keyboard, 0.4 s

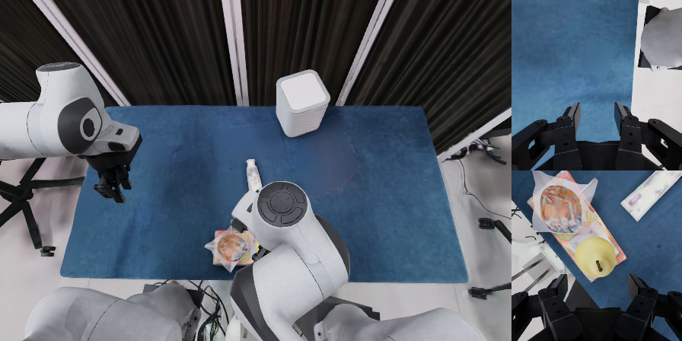R 28 694 81, 0 100 -4, 59 3 81, 70. L -361 676 209, -1 90 -43, -1 -43 -90, 40. Camera 863, -2 93 36, 100 2 0

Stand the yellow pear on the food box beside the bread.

R> d54 r43 w31 x1
